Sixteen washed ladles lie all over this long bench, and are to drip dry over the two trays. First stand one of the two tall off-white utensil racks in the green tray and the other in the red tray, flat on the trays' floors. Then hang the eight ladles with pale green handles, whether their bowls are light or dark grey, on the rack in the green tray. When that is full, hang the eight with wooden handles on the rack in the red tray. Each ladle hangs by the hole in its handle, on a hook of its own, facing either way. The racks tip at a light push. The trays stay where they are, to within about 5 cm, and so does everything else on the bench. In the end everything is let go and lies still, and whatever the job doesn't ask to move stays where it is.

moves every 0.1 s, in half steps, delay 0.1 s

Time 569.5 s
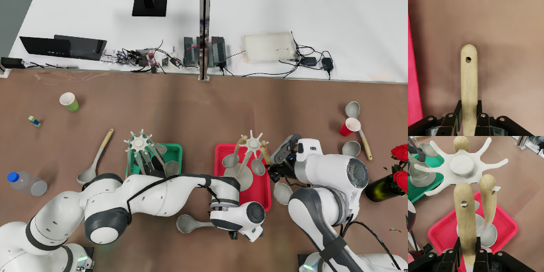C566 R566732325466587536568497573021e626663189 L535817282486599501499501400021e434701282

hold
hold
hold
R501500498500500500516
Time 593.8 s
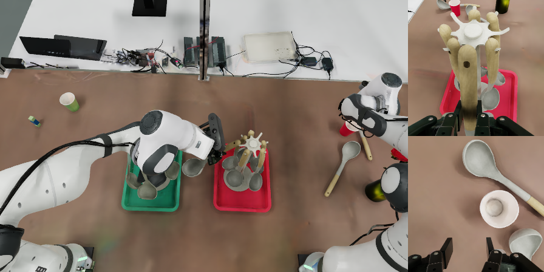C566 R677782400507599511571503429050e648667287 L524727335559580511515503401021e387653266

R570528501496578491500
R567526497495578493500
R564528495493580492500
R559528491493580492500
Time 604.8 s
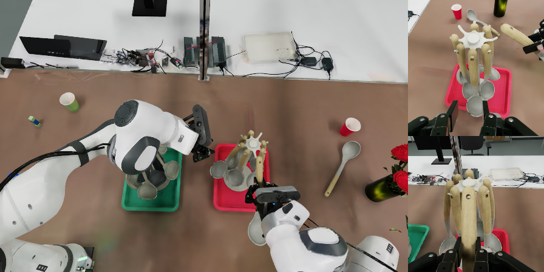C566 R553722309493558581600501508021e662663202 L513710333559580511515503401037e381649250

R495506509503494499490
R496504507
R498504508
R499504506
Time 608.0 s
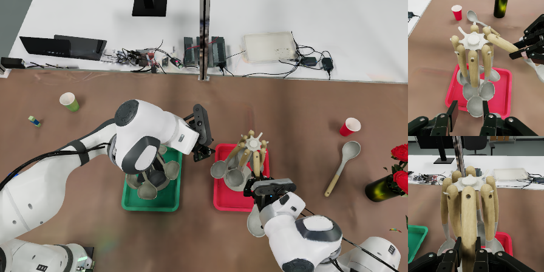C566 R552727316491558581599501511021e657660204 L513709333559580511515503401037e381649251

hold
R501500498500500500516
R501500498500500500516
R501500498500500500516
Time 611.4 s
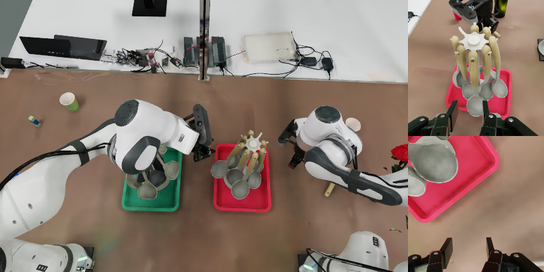C566 R602764339507600493559502581050e656653248 L513709333559580511515503401037e381649251

R576606565496426482500
R579604560501426485500
R580596549505430491500
R581592539505434496500
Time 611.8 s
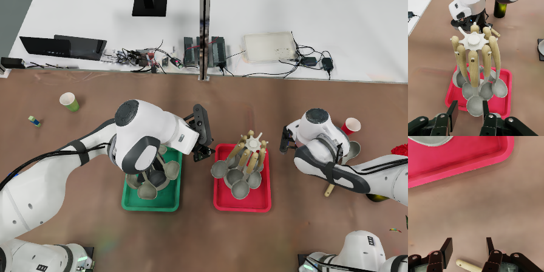C566 R613780346517598493523503597050e639651255 L513709333559580511515503401037e381649251

R583584528505440498500
R586576525507442499500
R597570517507442499500
R603566507506440501500
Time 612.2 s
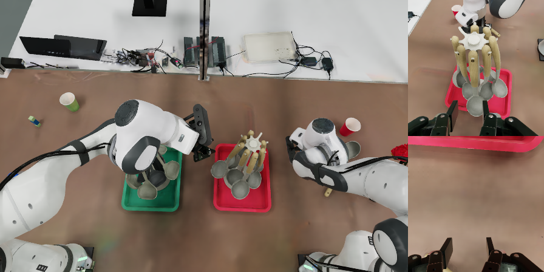C566 R623792348516599499490503600050e624651258 L513709333559580511515503401037e381649251

R613558492507434499500
R619552481507430499500
R623538463508426498500
R628528450510422494500
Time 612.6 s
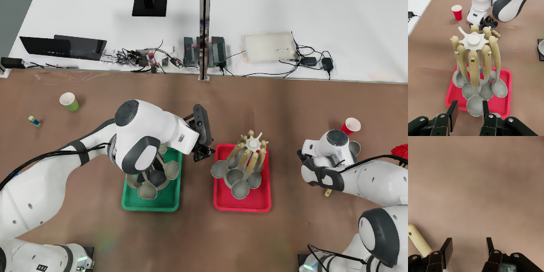C566 R640801346517598505457503590050e620652262 L513709333559580511515503401037e381649251

R619518443514426494500
R603512439514432499500
R570510449514448503500
R546508465513460505500
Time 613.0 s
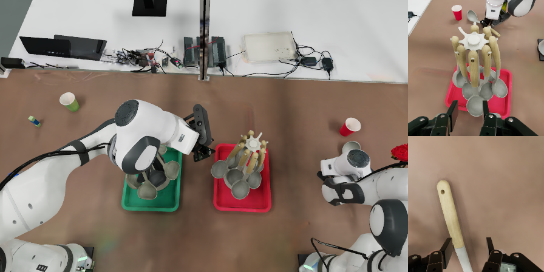C566 R660805337520597515428505569050e627652262 L513709333559580511515503401037e381649251

R523506483512474504500
R511504497510484503500
R503502504508492502500
R503500506506496501500
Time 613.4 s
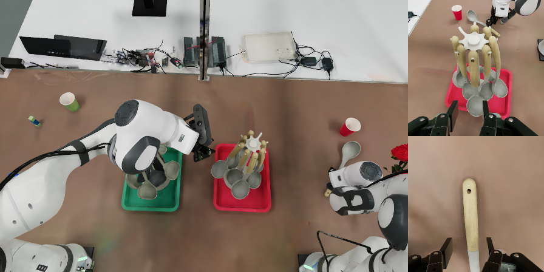C566 R664807333516597520419502559050e631652263 L513709333559580511515503401037e381649251

R504498505506498501500
R506498506506500501500
R507496504506500501500
R509496505506500501500
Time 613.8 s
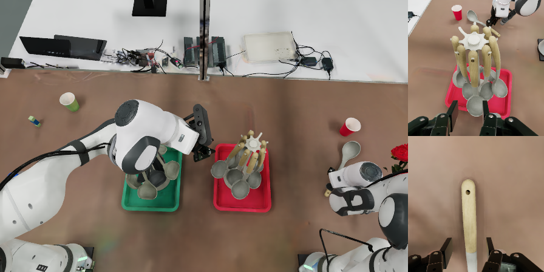C566 R664807333516597520418501557050e632652263 L513709333559580511515503401037e381649251

R506498501
hold
hold
hold
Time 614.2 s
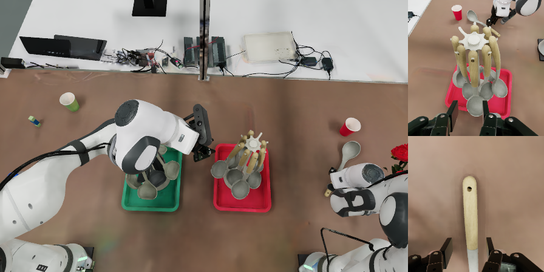C566 R665807334515596523418500557050e632652264 L513709333559580511515503401037e381649251

hold
hold
hold
R503516504
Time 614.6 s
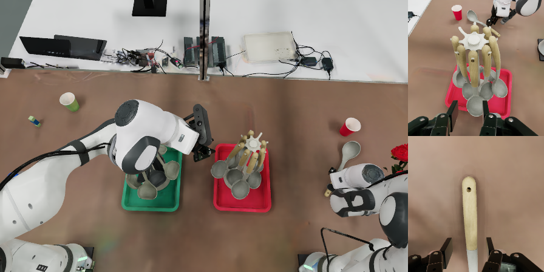C566 R664807334515596523418499557050e632653264 L513709333559580511515503401037e381649251

R505534507
R508544506
R512548504
R512540507
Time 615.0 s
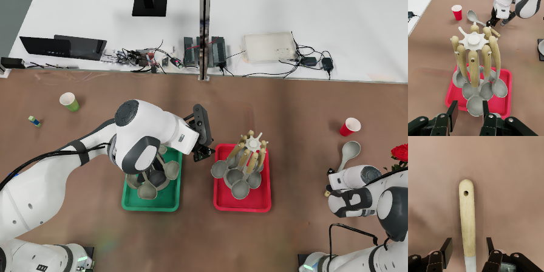C566 R664811334514596523418498557050e633654268 L513709333559580511515503401037e381649251

R509532509
R503522511
R500514509
R498508508
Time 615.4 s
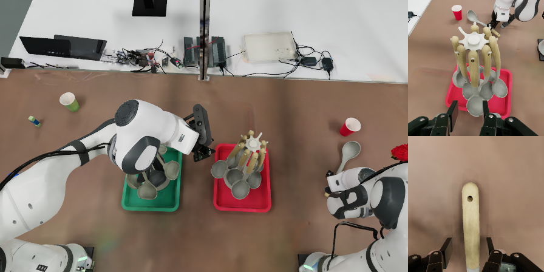C566 R665815333515596523417499556050e632657275 L513709333559580511515503401037e381649251

R500504509
R499502511
R499500511
R499500511
R499500511
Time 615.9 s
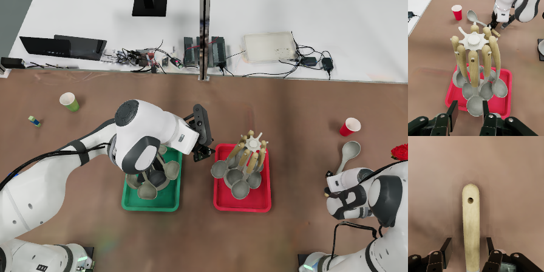C566 R665816333515596523417500556050e632658276 L513709333559580511515503401037e381649251

R498502508
R499502506
hold
hold
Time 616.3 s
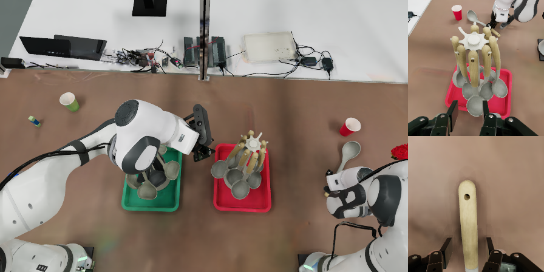C566 R665816334515596523418499558050e632658276 L513709333559580511515503401037e381649251

hold
hold
hold
hold
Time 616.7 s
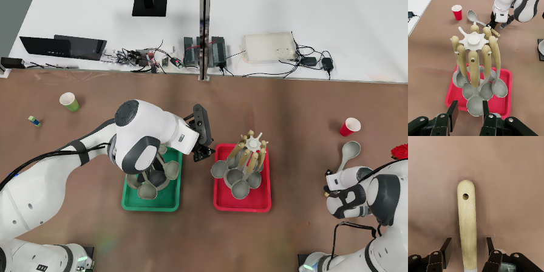C566 R665816334515596523418499557050e632658277 L513709333559580511515503401037e381649251

hold
R499500497498500499460
R501500498500500500460
R501498498500500500460
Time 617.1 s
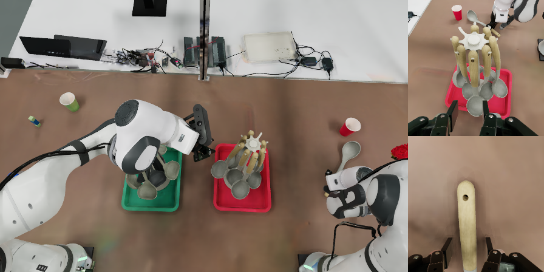C566 R664816334515596523418500557043e631658277 L513709333559580511515503401037e381649251

R503498499501500498463
R503498499501500498473
R501500498500500500479
R499500497500500500479
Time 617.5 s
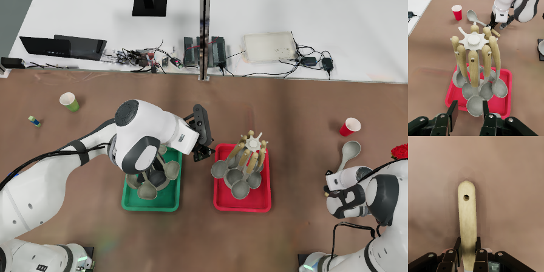C566 R664816334516596523418500557021e631658277 L513709333559580511515503401037e381649251

R501500498500502500479
hold
R498484499
R496470500
R475456509502498501490
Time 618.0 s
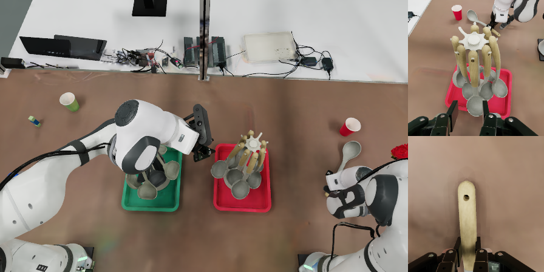C566 R665816334517596522418501557021e630658276 L513709333559580511515503401037e381649251

R453446516501496503490
R413450527499492506490
R382460535498488508490
R394474534497490510490
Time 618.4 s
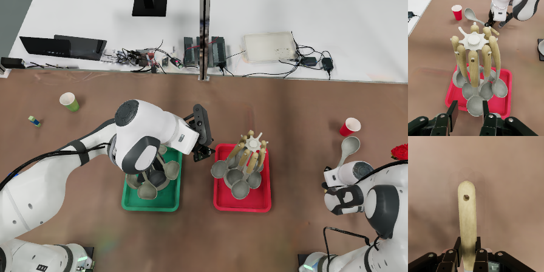C566 R660810338517596522416503555021e627655270 L513709333559580511515503401037e381649251

R421480533493492510490
R473476524491490509490
R507466517489484508490
R522462509494480506490
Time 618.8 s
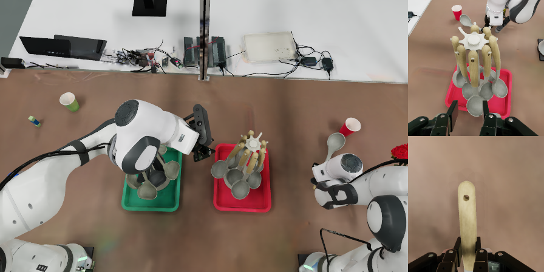C566 R648808341513597518414502551021e627653266 L513709333559580511515503401037e381649251

R520462504497478505490
R522482493505474503490
R525500486510468498490
R525520482513468498490
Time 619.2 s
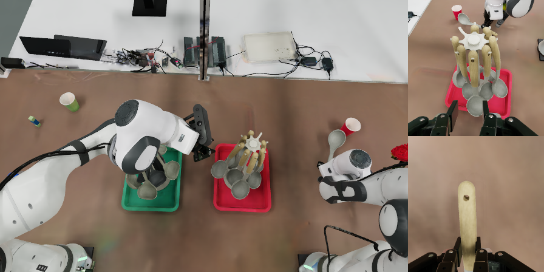C566 R652805341511598518409503542021e632652263 L513709333559580511515503401037e381649251

R526534480514468499490
R522542484512476499490
R519544490508482498490
R513536498505486498490
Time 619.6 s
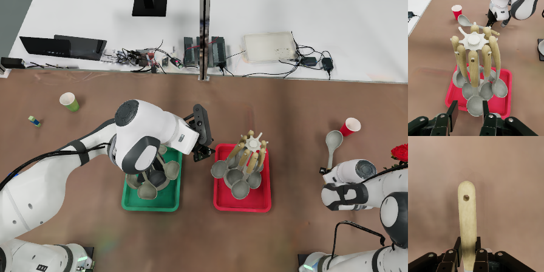C566 R655809338509597524405501531021e634654267 L513709333559580511515503401037e381649251

R504526502505490498490
R499518506505492498490
R500514509504492500490
R502510510504494500490
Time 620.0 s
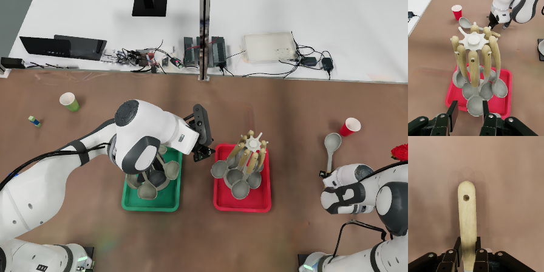C566 R656814337509597525404502528021e634656272 L513710333559580511515503401037e381649251

R503508511504494500490e498514526
R503504511504496500490e495512522
R505502512
R502502513
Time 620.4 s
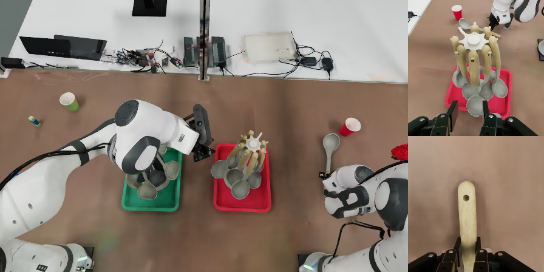C566 R656815337508597525404501526021e635657274 L513710333559580511515503401037e381649251

R499502515
R495500513
R497502510
R500500504
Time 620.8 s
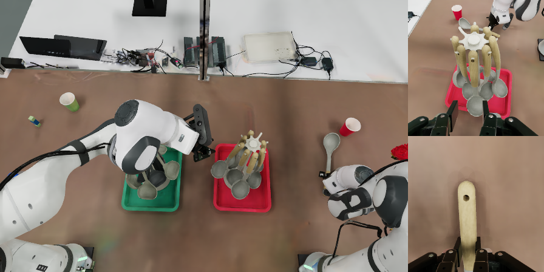C566 R656815338508596526404501526021e634658275 L513709333559580511515503401037e381649251

hold
hold
hold
hold
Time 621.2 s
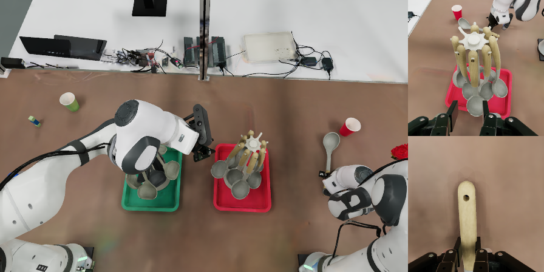C566 R656815338508596526403501526021e634658276 L513709333559580511515503401037e381649251

hold
R500498500500500500516
R500498500500500500516
R500498500500500500516
R498498499500500500509
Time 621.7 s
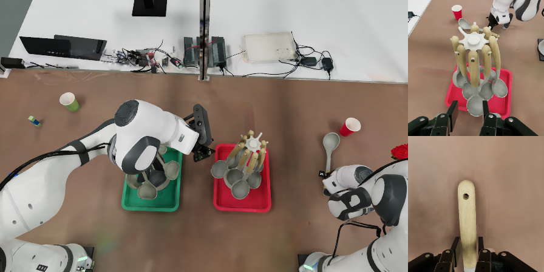C566 R656815339508596527403501526032e634658276 L513709333559580511515503401037e381649251

hold
hold
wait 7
R499488497498506499500
R499476497497512501500
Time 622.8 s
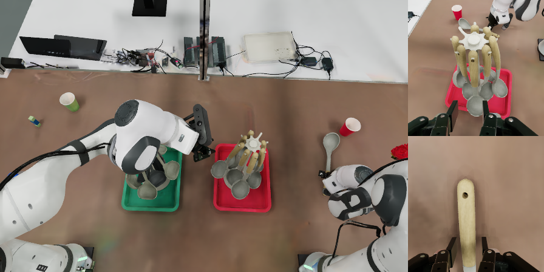C566 R656815339508596527403501526037e634658276 L513709333559580511515503401037e381649251

R497466496495530502500
R495458497494544503500
R488456498491562504500
R481460497490574506500
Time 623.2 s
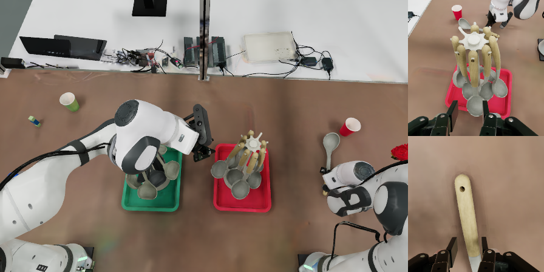C566 R657811339512596524408502540037e633655270 L513709333559580511515503401037e381649251

R480466499491580509513
R487470507492584507513
R494474511494586508511
R498476512494586506500
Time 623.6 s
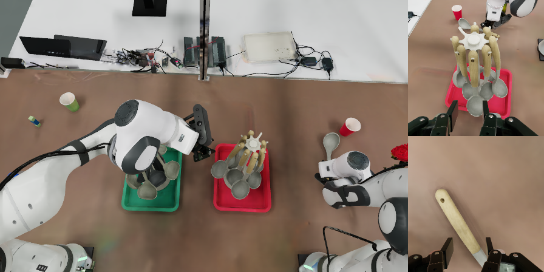C566 R654807338516598513432501573049e631652263 L513709333559580511515503401037e381649251

R497480514496586507500
R497482514496586507500
R494484515496586507500
R493486517497584505500
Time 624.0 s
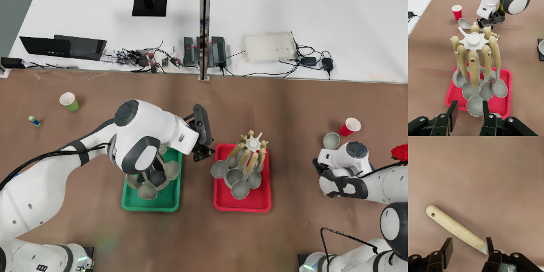C566 R653804338515599504470500595050e631652261 L513709333559580511515503401037e381649251

R491488518498584504500
R489490517498584504500e492506516
R489494517499584502500e490506519
R493496517499584502500
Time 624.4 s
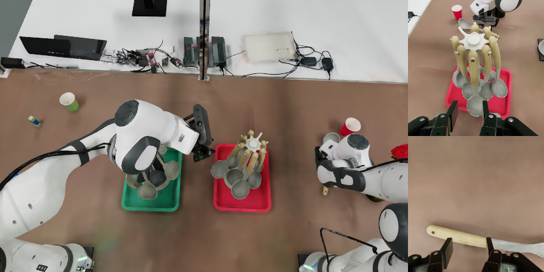C566 R651802339512599498512500599050e630652261 L513709333559580511515503401037e381649251

R498498517499586502500
R498502517499586502500
R498504517500586500500
R498506517498586499500
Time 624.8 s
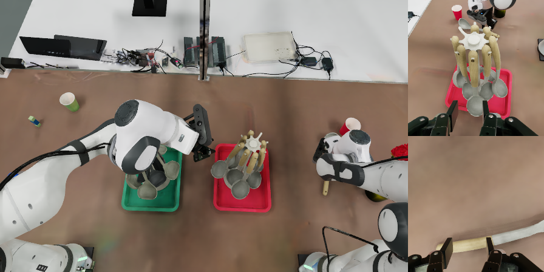C566 R649802339507600495553501585050e630652262 L513709333559580511515503401037e381649251

R497506519498586499500
R496506520498584499500
R494506520498584499500
R492508519498584499500
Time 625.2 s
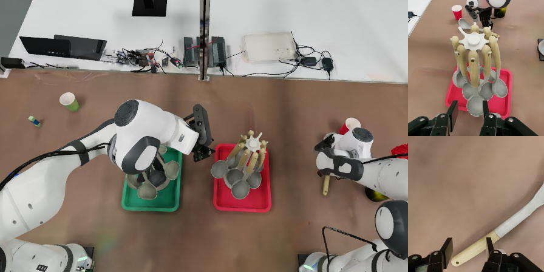C566 R648802340503600493584501554050e629652263 L513709333559580511515503401037e381649251

R492508519499584497500
R494506520499584497500
R497506519499586497500
R497506519502586496500
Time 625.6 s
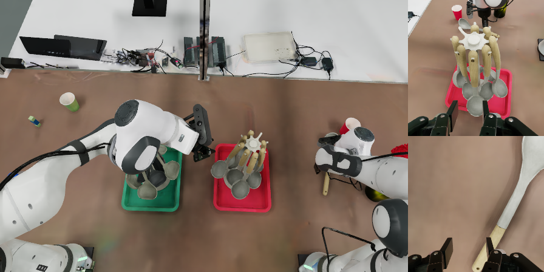C566 R645802341499600493599502513050e628653264 L513709333559580511515503401037e381649251

R499506520502586496500
R499506520503584495500
R500506521503584495500
R501508519504586493500
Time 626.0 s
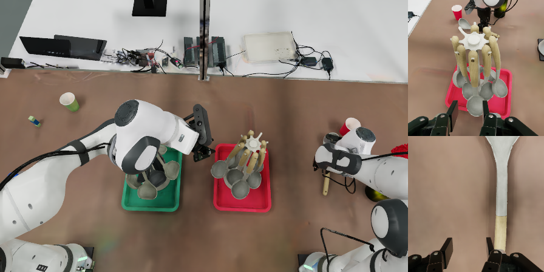C566 R643802342496600494595502469050e627653264 L513709333559580511515503401037e381649251

R501510519504586493500
R501510514504586493500
R501512512502586492500e489504512
R502512510501586494500
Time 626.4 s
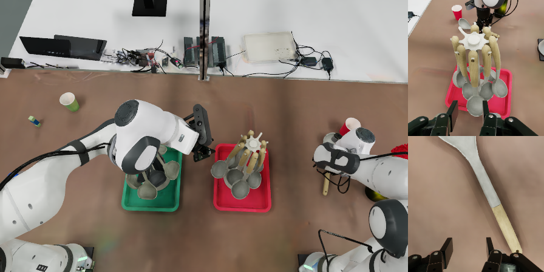C566 R642801343496600497573501432050e626653264 L513709333559580511515503401037e381649251

R502510510501584494500
R504510509501584494500
R503510506501584494500
R502510505501584494500
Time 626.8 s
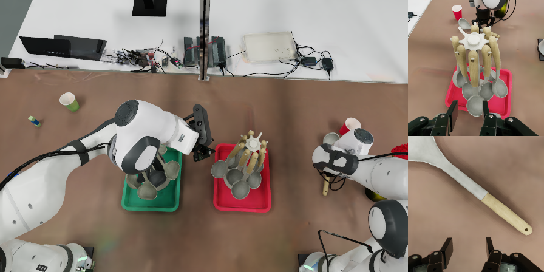C566 R641802344496600498537500407050e626653264 L513709333559580511515503401037e381649251

R503510504501584494500
R505510503501584494500
R508510502501586494500
R510510503501586494500
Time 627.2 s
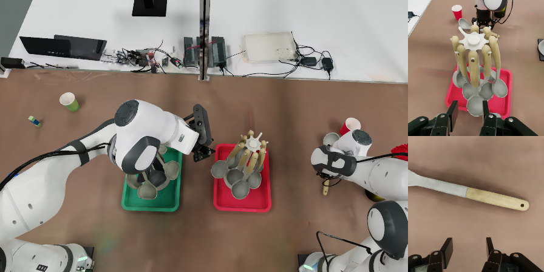C566 R640802344496600499494499400050e625653264 L513709333559580511515503401037e381649251

R512510502501586494500
R515510501501586494500
R518508500501586494500
R522508501501586494500
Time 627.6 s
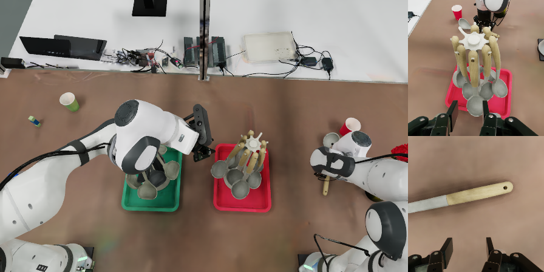C566 R640803343497600499452498412050e624653264 L513709333559580511515503401037e381649251

R526506498501586494500
R530506498501586494500
R533504497501586494500
R536504496501586494500e486504506
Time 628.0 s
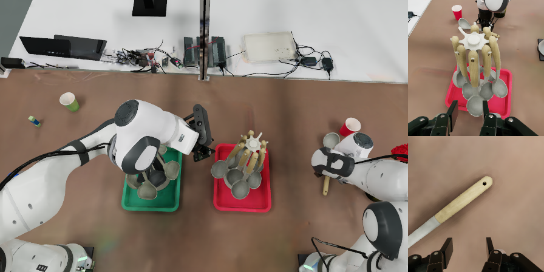C566 R643803341497600499419497441050e623653263 L513709333559580511515503401037e381649251

R541504495501586494500e483504507
R544504494502586496500
R544504494502582496500
R544506494501578494500
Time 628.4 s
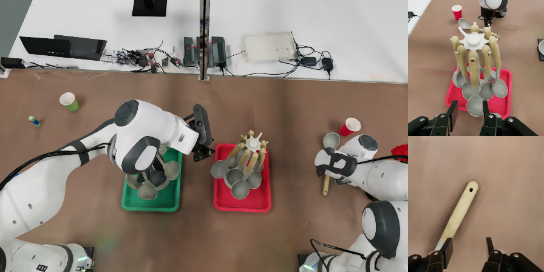C566 R648804339497600499402497482050e622653263 L513709333559580511515503401037e381649251

R541510495501568494500e438518524
R538512497501558494500e425524530
R534516500499542493500
R530516502498530492500
